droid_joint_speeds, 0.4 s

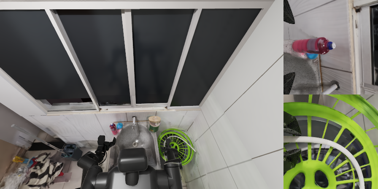R joints -19 -15 9 -31 -22 23 3, 382 -373 -263, 38 -6 -93, -16 -99 -1, 31. L joints 22 18 20 -160 51 77 23, 384 238 210, 82 -9 -57, -11 -99 0, 95. Camera -56 -43 1318, 65 -3 -76, -4 -100 1

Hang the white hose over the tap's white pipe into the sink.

[0.00, 0.00, 0.00, 0.00, 0.00, 0.00, 0.00, 1.00, 0.00, 0.00, 0.00, 0.00, 0.00, 0.00, 0.00, 0.00]
